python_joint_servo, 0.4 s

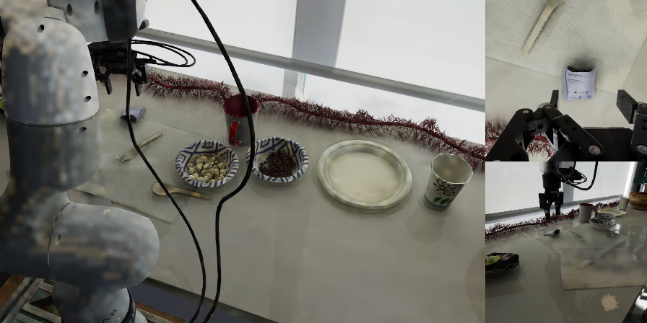R joints 14 23 14 -113 -8 135 17, 545 282 100, 0 0 -100, -28 96 0, 72. Camera -268 -374 912, 63 25 -73, 37 -93 0
arm.servo_j([0.249, 0.395, 0.237, -1.978, -0.144, 2.356, 0.299])
arm.gripper.move(0.072)

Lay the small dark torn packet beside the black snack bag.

arm.servo_j([0.267, 0.499, 0.213, -1.980, -0.178, 2.460, 0.312])
arm.gripper.move(0.080)
